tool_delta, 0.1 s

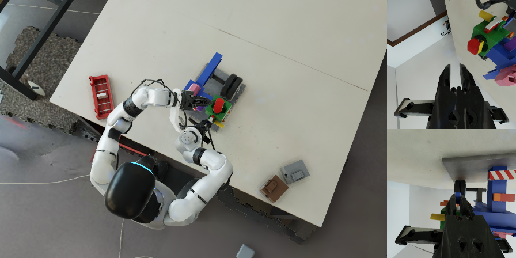R 61 1306 336, 54 58 60, -74 0 67, 10. L 50 1119 358, 91 41 6, -40 83 38, 20. Camera 1398, 0 97 23, 100 0 0

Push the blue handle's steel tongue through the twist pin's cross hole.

R500499500498500498490 L500500500500500500501
